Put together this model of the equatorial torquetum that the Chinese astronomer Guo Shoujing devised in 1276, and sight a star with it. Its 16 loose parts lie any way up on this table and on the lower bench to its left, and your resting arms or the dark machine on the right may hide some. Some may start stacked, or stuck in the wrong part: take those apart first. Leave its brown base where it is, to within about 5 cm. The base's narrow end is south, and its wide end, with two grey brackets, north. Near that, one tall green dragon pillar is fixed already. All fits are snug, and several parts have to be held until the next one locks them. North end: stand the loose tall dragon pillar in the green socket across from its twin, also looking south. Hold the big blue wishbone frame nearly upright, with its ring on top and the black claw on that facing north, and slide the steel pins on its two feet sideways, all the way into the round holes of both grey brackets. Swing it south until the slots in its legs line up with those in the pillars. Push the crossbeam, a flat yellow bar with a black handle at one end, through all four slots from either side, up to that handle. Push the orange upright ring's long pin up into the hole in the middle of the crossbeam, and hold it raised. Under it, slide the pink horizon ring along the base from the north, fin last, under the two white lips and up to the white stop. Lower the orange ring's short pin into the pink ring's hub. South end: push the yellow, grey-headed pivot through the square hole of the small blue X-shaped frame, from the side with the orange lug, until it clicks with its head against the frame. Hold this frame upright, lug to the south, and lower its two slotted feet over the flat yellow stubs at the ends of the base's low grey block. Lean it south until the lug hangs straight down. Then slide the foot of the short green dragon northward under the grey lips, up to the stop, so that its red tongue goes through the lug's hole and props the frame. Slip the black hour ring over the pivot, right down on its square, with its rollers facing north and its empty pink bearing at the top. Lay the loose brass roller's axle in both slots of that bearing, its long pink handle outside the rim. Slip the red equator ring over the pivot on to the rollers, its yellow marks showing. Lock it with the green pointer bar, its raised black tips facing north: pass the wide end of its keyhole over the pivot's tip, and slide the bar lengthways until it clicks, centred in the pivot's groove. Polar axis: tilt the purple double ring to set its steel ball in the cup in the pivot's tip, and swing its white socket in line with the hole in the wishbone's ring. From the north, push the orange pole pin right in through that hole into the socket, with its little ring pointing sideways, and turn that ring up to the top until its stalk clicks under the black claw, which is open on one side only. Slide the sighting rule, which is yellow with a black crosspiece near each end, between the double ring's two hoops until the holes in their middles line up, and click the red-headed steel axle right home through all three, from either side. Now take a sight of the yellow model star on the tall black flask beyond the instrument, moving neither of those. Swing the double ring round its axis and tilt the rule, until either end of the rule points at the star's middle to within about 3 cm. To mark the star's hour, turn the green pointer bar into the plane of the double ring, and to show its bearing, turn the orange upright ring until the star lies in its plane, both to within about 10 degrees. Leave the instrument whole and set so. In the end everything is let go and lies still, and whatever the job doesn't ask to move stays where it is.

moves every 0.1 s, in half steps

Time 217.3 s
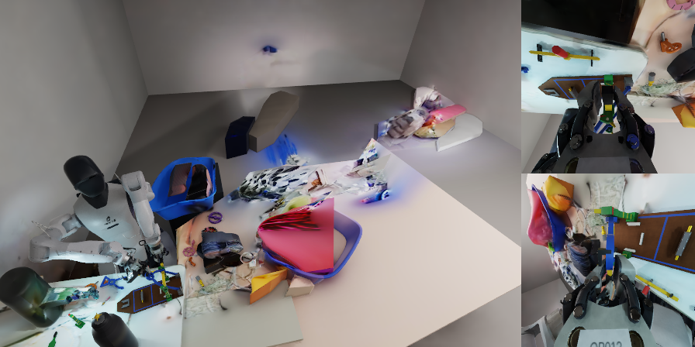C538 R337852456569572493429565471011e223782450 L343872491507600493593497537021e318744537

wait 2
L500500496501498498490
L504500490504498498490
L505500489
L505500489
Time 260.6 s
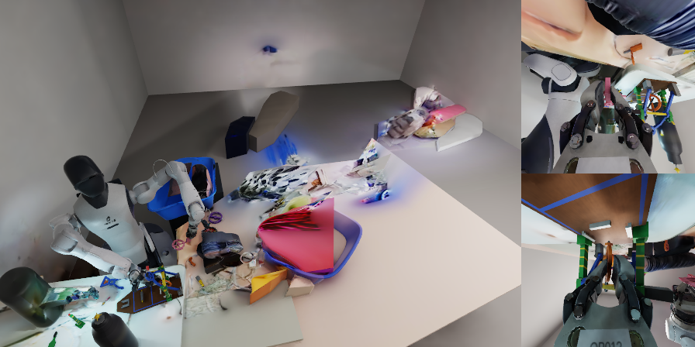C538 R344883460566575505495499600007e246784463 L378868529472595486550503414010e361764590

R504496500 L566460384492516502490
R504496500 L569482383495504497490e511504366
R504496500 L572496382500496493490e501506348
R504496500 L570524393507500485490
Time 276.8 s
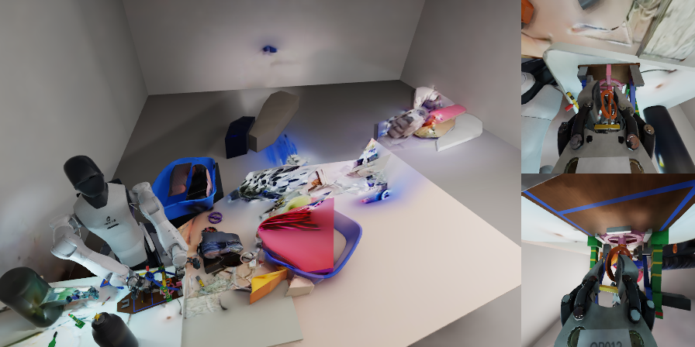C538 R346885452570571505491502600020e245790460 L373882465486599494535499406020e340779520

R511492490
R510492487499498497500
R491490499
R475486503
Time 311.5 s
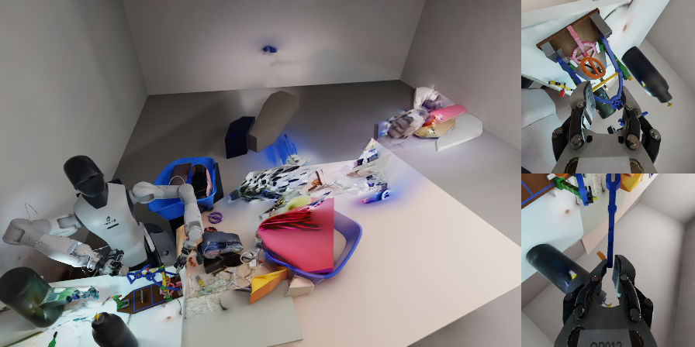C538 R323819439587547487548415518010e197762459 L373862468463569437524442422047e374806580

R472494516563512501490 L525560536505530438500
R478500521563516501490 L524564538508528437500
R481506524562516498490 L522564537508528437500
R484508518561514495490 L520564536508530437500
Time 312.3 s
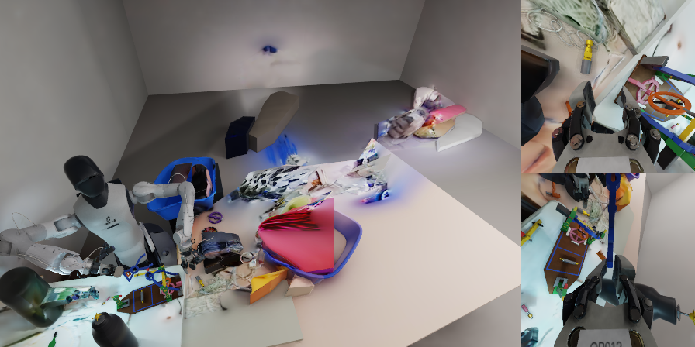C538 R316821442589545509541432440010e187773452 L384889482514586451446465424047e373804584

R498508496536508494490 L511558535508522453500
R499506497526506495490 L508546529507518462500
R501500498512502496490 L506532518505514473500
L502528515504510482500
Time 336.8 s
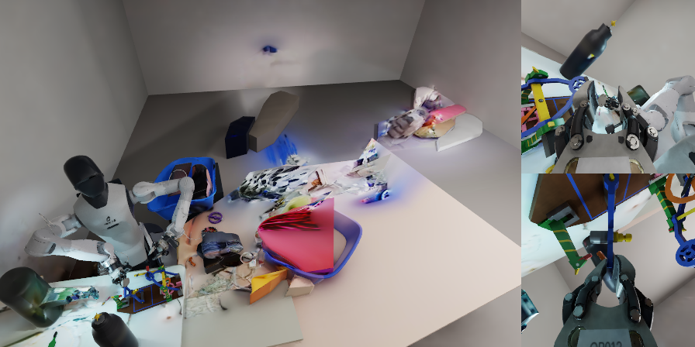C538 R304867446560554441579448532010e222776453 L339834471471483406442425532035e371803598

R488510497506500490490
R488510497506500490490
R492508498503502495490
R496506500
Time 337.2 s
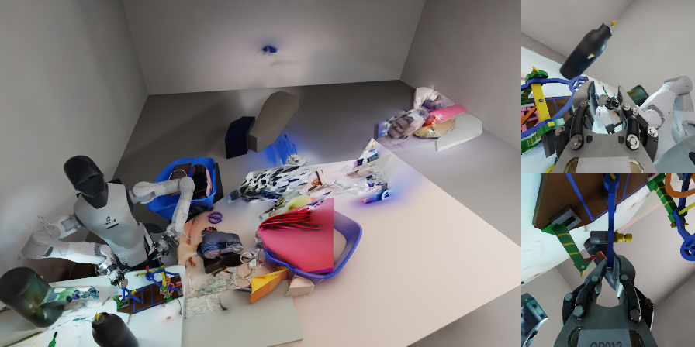C538 R303868445563552442576443530010e219778451 L339834471471483406442425532035e371803598

hold
hold
hold
R497504501501500498490
R496506500501500494490
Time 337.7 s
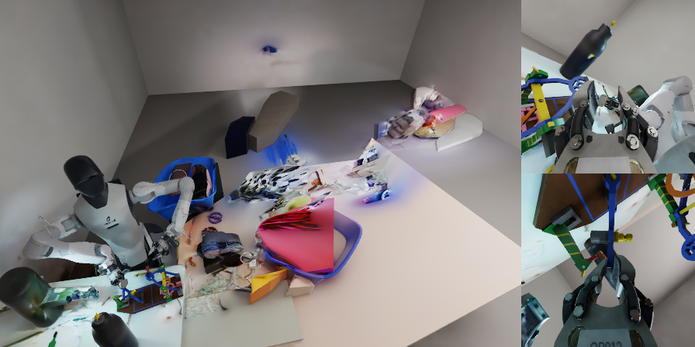C538 R302869445563551442575442530010e219778451 L339834471471483406442425532035e371803598

R493506500502502492490
R493506500504502493490
R494506499504502493490
R492506498502502492490
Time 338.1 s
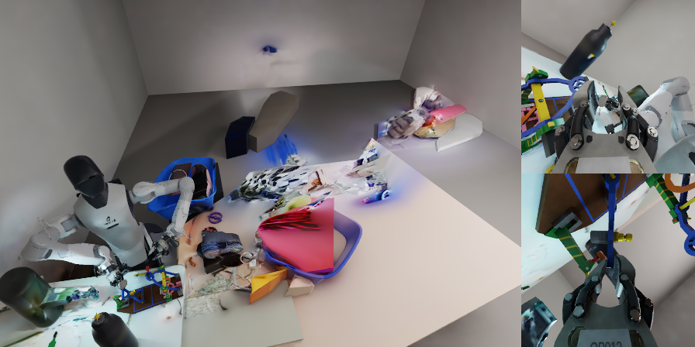C538 R301870445565549442573437528010e218780449 L339834471471483406442425532035e371803598

R494504499500500496514
R497502501500500500514
R500500500500500500512
hold
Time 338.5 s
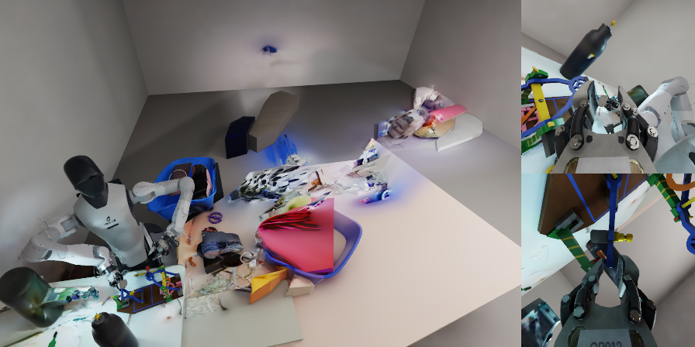C538 R300870444565549442572436528022e218781449 L339834471471483406442425532035e371803598

hold
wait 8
R490494508
R482488515
R479484520
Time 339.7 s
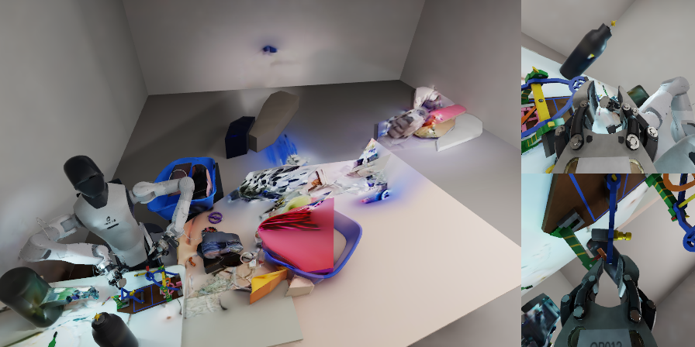C538 R299869446565549442572436528023e217780449 L339834471471483406442425532035e371803598

R480482518
R488488512
R489490510
R488490509
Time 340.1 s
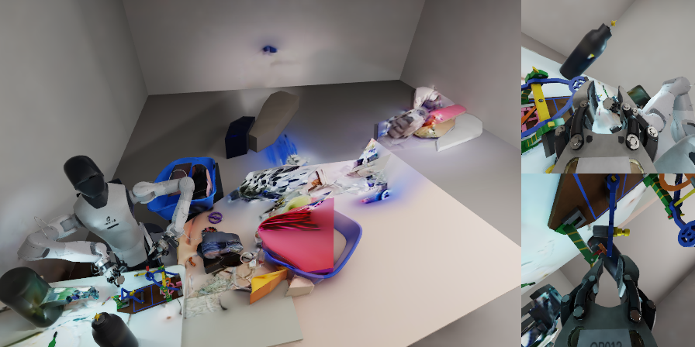C538 R296867449566549442572436528023e215778449 L339834471471483406442425532035e371803598

R487490511
R491492506
R491492506
R491492506
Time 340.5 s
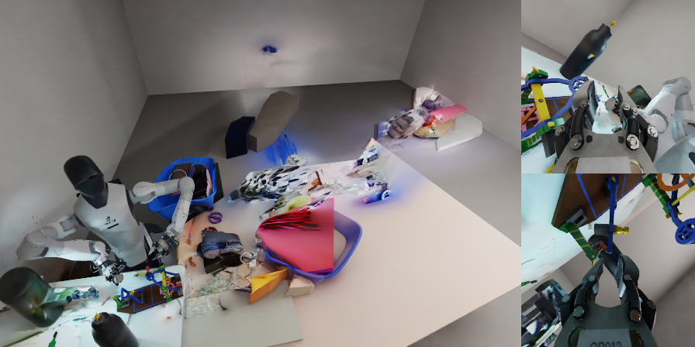C538 R294865451566549442572436528023e213777450 L339834471471483406442425532035e371803598

R490492508e501484510
R490492508e501482510
R493494503
R496498500
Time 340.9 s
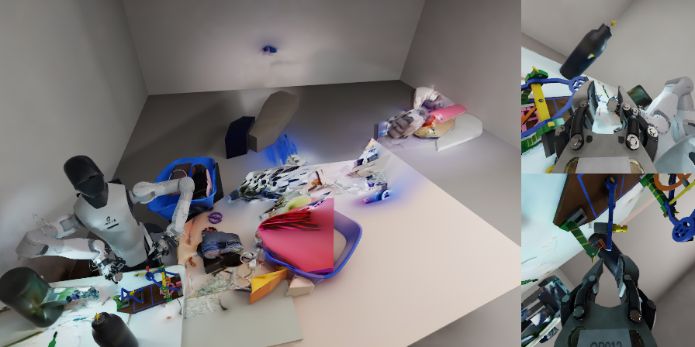C538 R293864452566548442571436528023e213775451 L339834471471483406442425532035e371803598

hold
hold
hold
hold
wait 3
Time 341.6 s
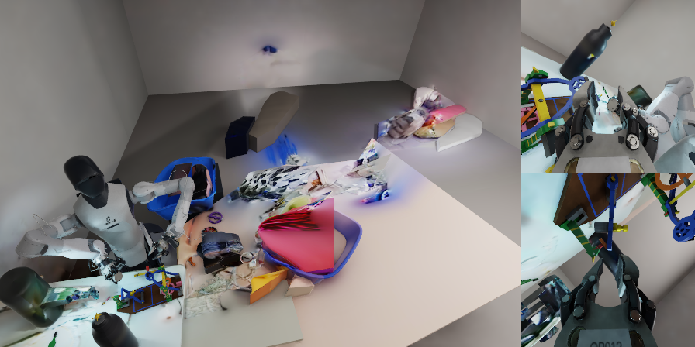C538 R292864452566548442572436528023e213774451 L339834471471483406442425532035e371803598

R518490490503502502540
R536478480508504502540
R548460471508504498540
R544460471508504498540
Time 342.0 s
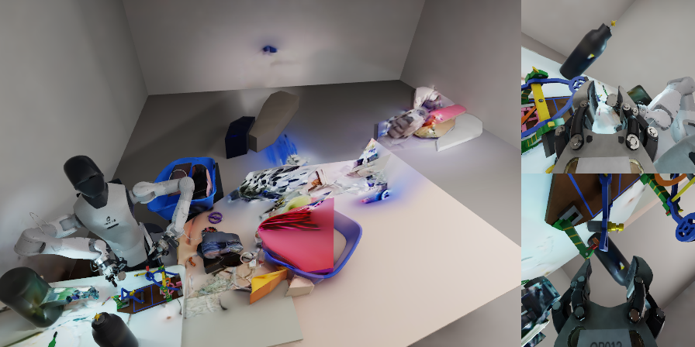C538 R298861448563554444574437522071e210772452 L339834471471483406442425532035e371803598

R533452457515508502540
R524442445526512504531
R509426421540518508515
R492422406549524511505
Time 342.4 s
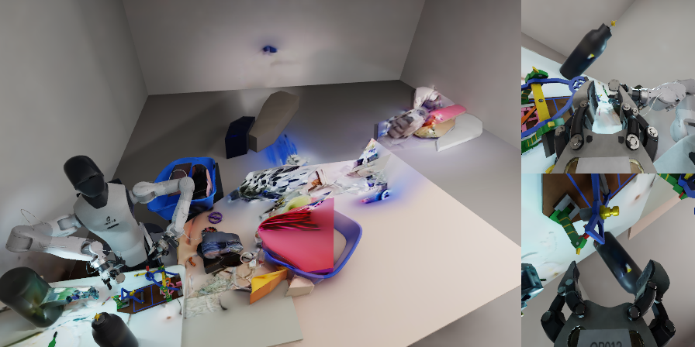C538 R300854440554569452580440505108e201768454 L339834471471483406442425532035e371803598

R482430391552530511500
R477450392554532512500
R474494397550538507500
R474528400546544505500
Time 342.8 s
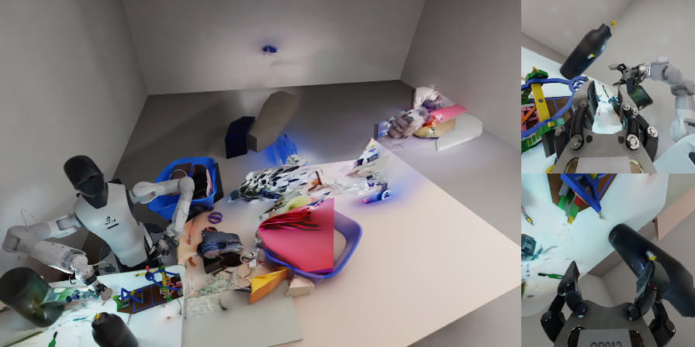C538 R295846417537589475580455461108e198769453 L339834471471483406442425532035e371803597

R471578421544548506500e554528481
R473596432537554504500e559534480
R469610455536556510500
R470608472537558513500
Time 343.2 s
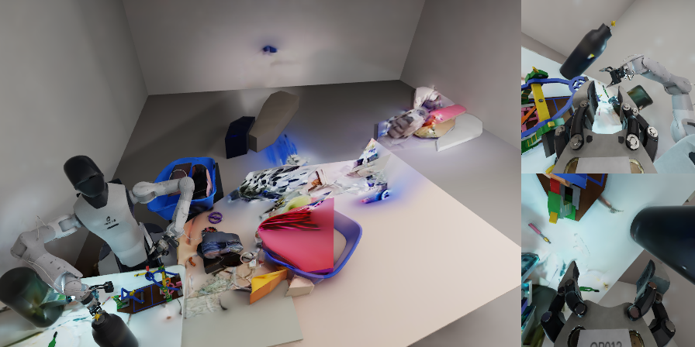C538 R291863406527596490559476423108e208777449 L339834471471483406442425532035e371803597

R476604493535556512500
R477602500530558512500
R477598511529558511500
R477598519527558509500
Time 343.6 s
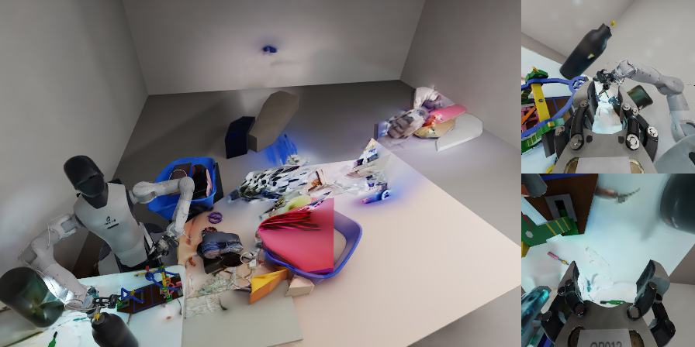C538 R287883406519598503522499402108e216786446 L339834471471483406442425532035e371803597

R478586524524554507500
R478576529517550506500
R483552527512536503500
R484536530508524502500
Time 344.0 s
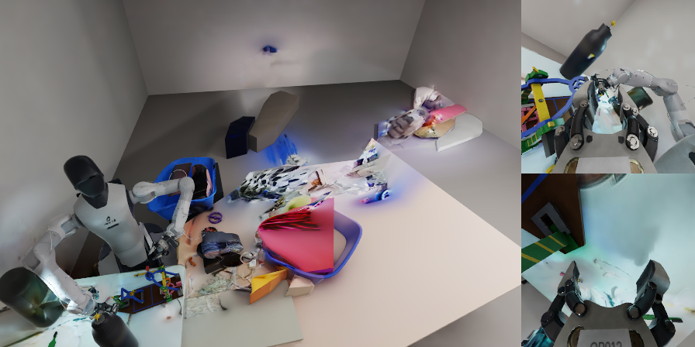C538 R283895410518598508493510401108e217792444 L339834471471483406442425532035e371803597

R492516516504512500500
R498506508
Re505494503
Re507494504
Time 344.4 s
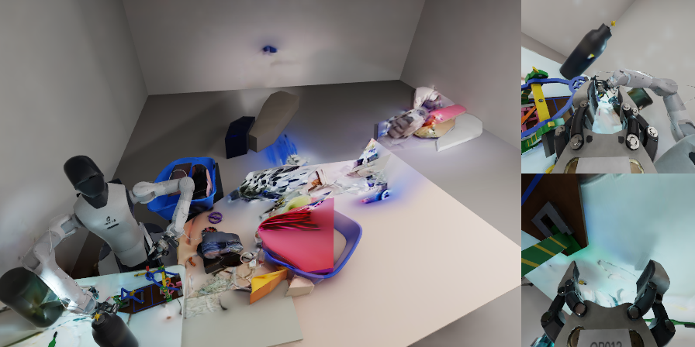C538 R283897413519598510487512402108e216792444 L339834471471483406442425532035e371803597

R498500496
hold
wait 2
R506502501
R511506502
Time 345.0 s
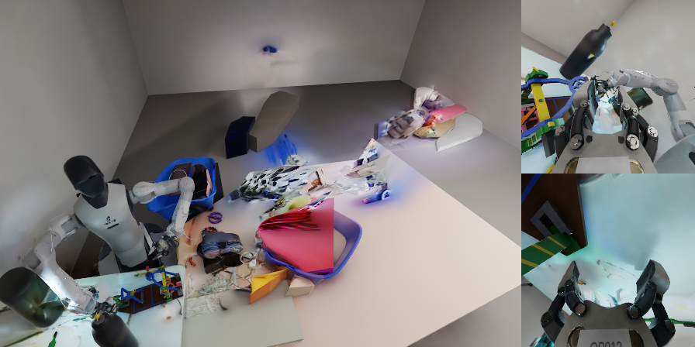C538 R283897412518598509487512401108e217792445 L339834471471483406442425532035e371803597

R515510502
R516512505
R517506506
R515502507e521494508
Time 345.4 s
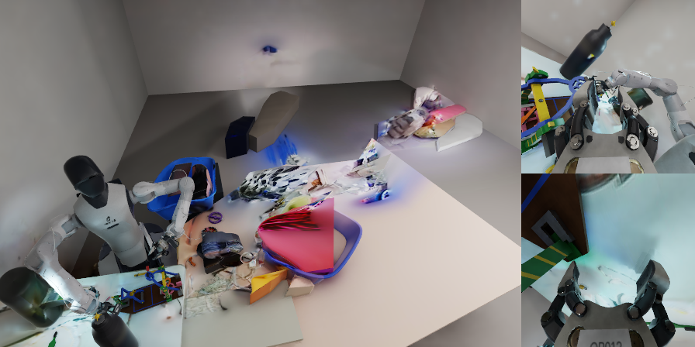C538 R286899413519598510487512402108e220793445 L339834471471483406442425532035e371803597

R516500505e521492508
R509500501
R511500502
R511502505
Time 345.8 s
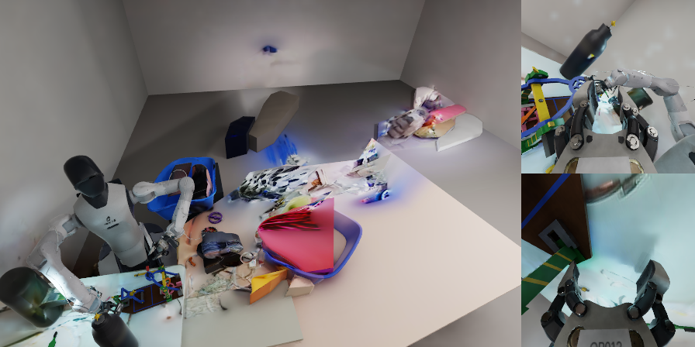C538 R287898414519598509487512401108e222792446 L339834471471483406442425532035e371803597

R513502506
R515502507
R513502506e516494508
R509500505e516492508
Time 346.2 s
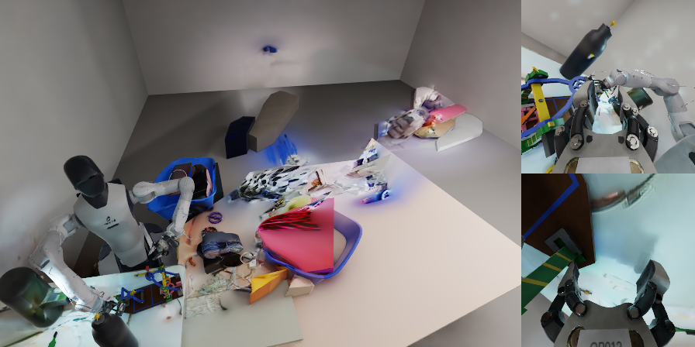C538 R290899415519598510487512402108e225792447 L339834471471483406442425532035e371803597

R504500500
R505500499
R504500500
hold
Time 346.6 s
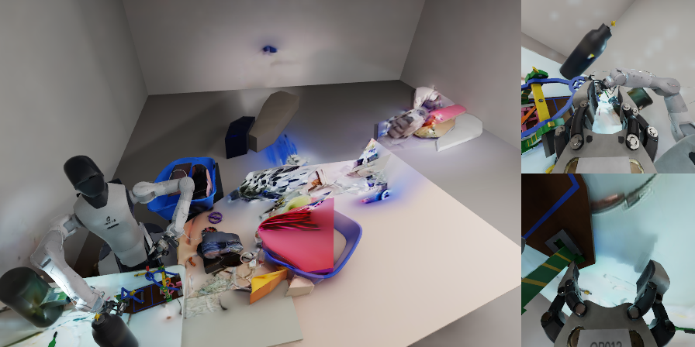C538 R290899415518598509487512401108e226792447 L339834471471483406442425532035e371803597

R497498501
R492496498
R487494494
R485496493
R487496494e500486504
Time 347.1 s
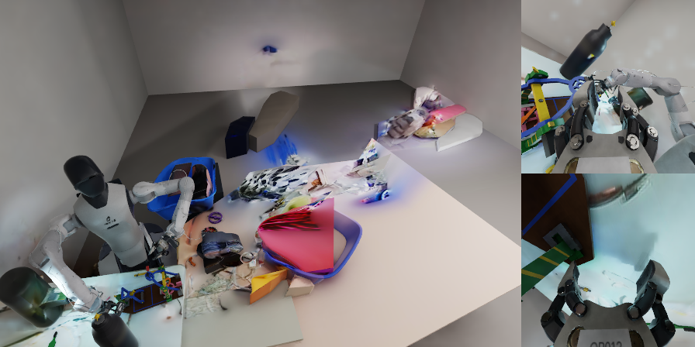C538 R288898414519598509487512402108e225791447 L339834471471483406442425532035e371803597

R489496495e501486505
R491498495
hold
hold
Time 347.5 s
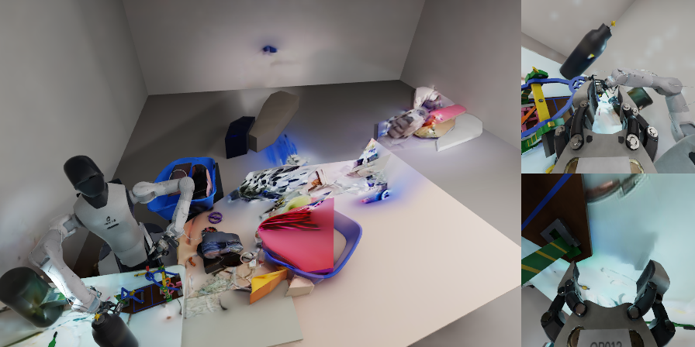C538 R287897414519598509487512401108e225790448 L339834471471483406442425532035e371802597

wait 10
Le505476484
Le509452466
Le508438456
Le505438454
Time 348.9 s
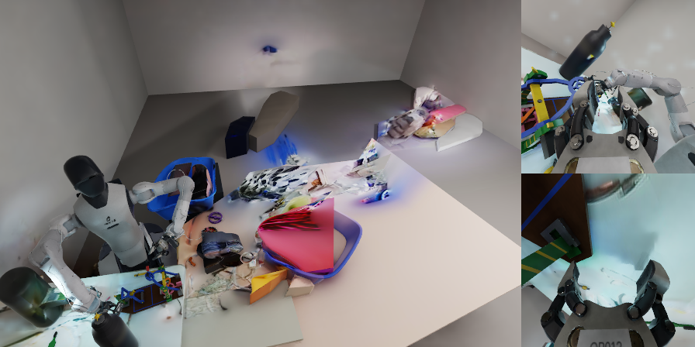C538 R287897414519598509487512401108e225790448 L339833471471482406443424532035e372794591

Le501442452
Le498444450
Le495446447
Le491450445
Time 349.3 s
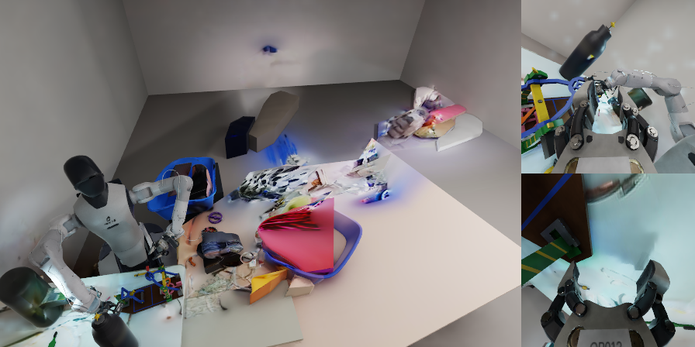C538 R287897414519598509487512401108e225790448 L340833471471482406443425532035e371783581

Le488452443
L499504502e484456441
L499504502e481458439
L499504502e479462438
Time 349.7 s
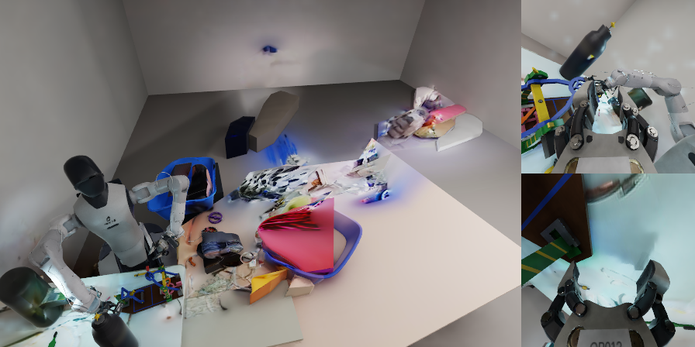C538 R287897414519598509487512401108e225790448 L340833471471482406443425532035e368775569

Le475466438
Le473470437
Le470474437
hold
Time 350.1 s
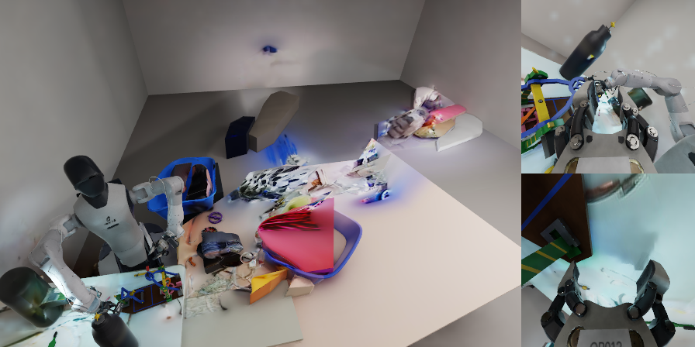C538 R287897414519598509487512401108e225790448 L340833471471482406443425532035e363769558

hold
hold
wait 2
L504514521511496497500
L507530542523492493500
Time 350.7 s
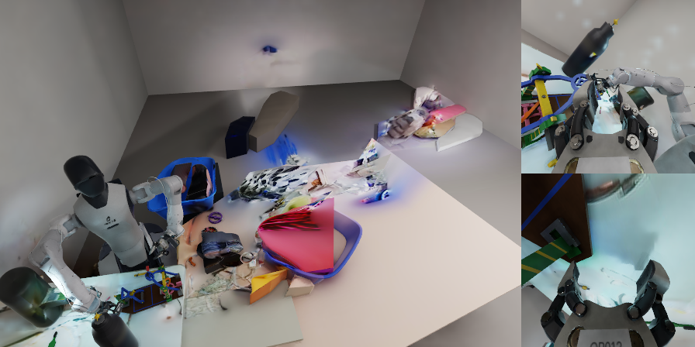C538 R287897414519598509487512401108e225790448 L340836474473488405441424527035e361766558

L530548565539486486500e478448543
L554558577548482483500e464436539
L572554589549478485500
L571556595551476486500
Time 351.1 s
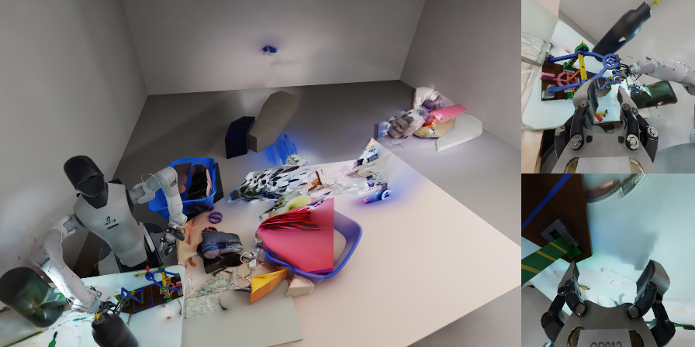C538 R287897414519598509487512401108e225790448 L351847489485522403432427494035e354754562

L570554604548476490500
L565550608546476493500e460460511
L563544611540476499500e473470528
L558532613534478502500
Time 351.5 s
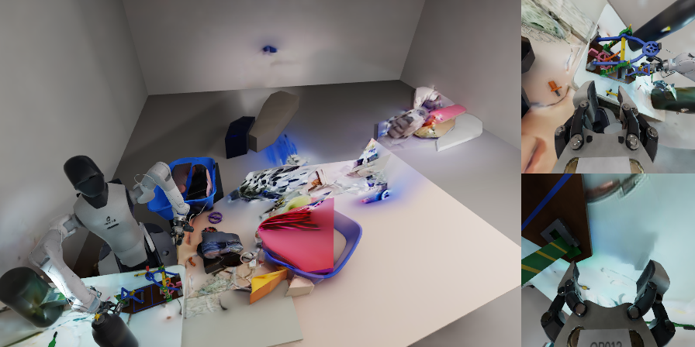C538 R287897414519598509487512401108e225790448 L363856511501550414434435462035e346747562

L556530619531480507500
L554526622530480509500e494492517
L552528626529482513500e505496526
L550522622526482516500
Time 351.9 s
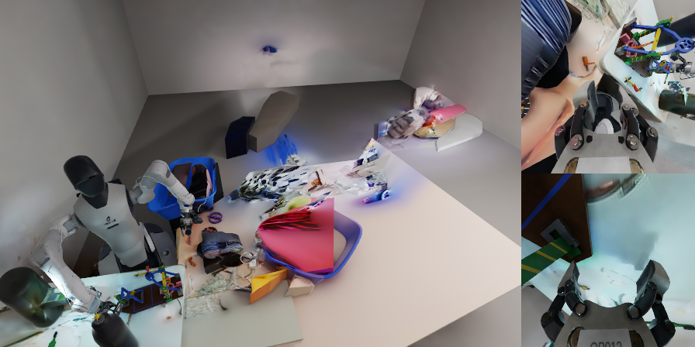C538 R287897414519598509487512401108e225790448 L372861535505568427446440441035e345746564

L553528621528486515500
L553536621532488517500e524512538
L553542617535490519500e532524517
L553548612538490518500
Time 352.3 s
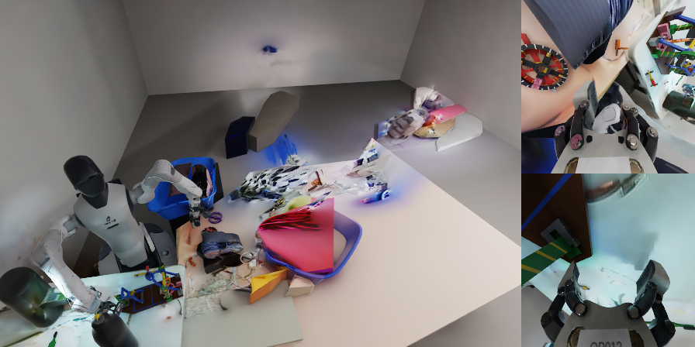C538 R287897414519598509487512401108e225790448 L382868558501583444459449424035e350749569

L552560611544494520500
L550568610547498522500e550550514
L552574602550500521500e551556531
L556576588547500519500
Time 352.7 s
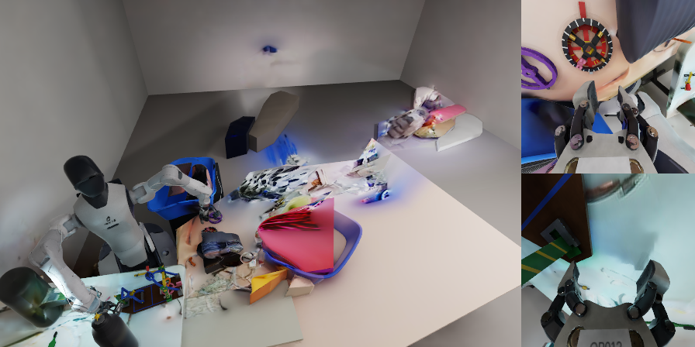C538 R287897414519598509487512401108e225790448 L390879578489595472467470411035e358758569

L555580576545504518500
L552582569545504518500
L545572542534502514500
L540562520521502508500
